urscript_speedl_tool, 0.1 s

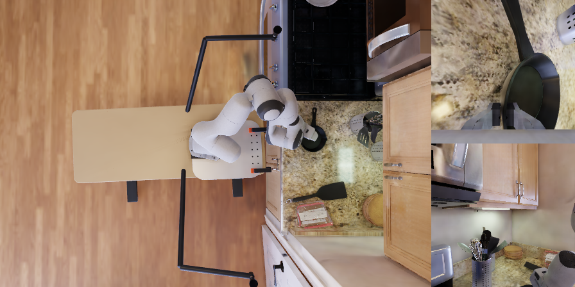R 490 1958 122, 39 91 -18, 79 -42 -45, 7. Camera 1995, 0 100 3, 100 0 0

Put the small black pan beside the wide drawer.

speedl(in_tool([0.001, -0.015, 0.023, 0.00, 0.00, 0.00]), a=5)
rq_move(255)
